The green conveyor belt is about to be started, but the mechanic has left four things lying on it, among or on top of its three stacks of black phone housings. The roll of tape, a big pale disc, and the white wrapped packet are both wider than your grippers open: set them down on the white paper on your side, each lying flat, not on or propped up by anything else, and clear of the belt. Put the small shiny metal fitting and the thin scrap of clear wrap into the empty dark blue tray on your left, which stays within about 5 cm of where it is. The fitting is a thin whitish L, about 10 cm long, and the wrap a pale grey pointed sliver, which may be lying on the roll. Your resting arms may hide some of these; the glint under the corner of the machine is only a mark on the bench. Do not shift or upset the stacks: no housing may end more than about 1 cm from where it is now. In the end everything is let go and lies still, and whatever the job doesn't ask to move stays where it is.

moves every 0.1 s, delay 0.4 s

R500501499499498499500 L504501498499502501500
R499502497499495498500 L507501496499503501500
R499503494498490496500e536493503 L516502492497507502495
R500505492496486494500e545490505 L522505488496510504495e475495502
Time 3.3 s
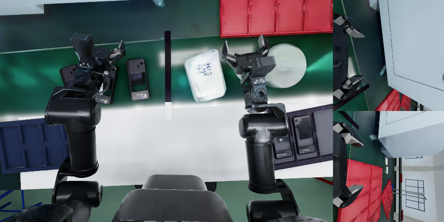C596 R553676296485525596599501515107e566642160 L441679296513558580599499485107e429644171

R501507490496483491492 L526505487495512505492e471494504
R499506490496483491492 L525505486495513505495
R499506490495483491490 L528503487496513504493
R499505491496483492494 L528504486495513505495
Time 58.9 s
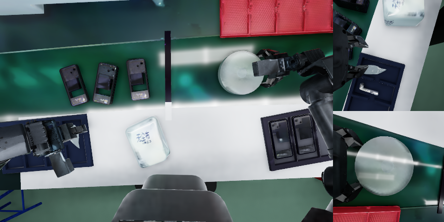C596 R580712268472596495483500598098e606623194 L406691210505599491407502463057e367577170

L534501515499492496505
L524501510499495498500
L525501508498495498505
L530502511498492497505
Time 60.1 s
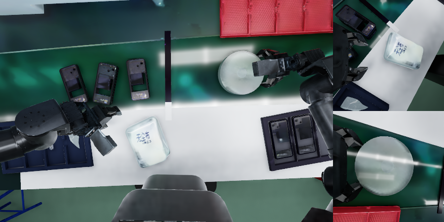C596 R580712268472596495483500598098e606623194 L440692223521597488425508435068e370582201

L536501515499492496505
L524501511499494497500
L524501510499494498500
L530502514499492497500
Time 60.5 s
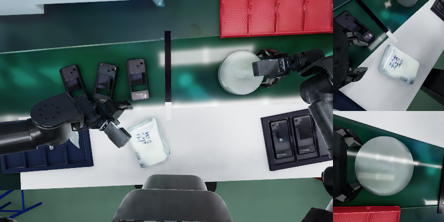C596 R580712268472596495483500598098e606623194 L452692227526596488433509426071e375586209

L537501515498492496500
L524501511499494498500
L525501511499494498508
L530502513498492497508
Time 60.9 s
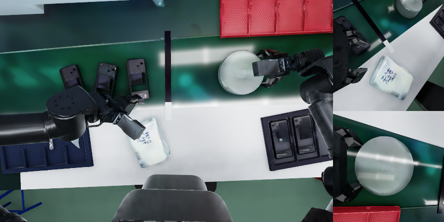C596 R580712268472596495483500598098e606623194 L463693231532594489442510419074e380591217

L536501516499491496505e519522510
L525501511499493497500e513517505
L526501509498493497500
L530502513498492497500
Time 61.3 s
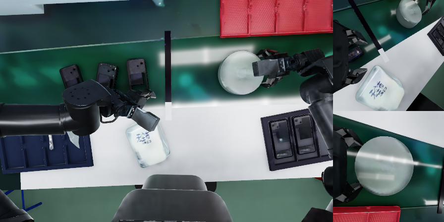C596 R580712268472596495483500598098e606623194 L475693236536593490451510413078e386596223

L536501515499491496500
L525501510499493497500
L525501510498494497507
L530502513498492497507
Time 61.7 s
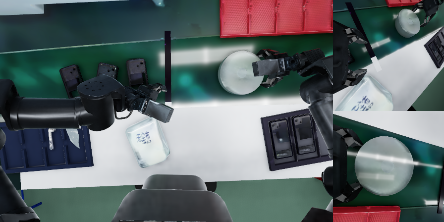C596 R580712268472596495483500598098e606623194 L486694240541591492462510408081e393603226

L536501515498491496506
L526501510498493497500
L525501511499493498500
L530502513498491497500
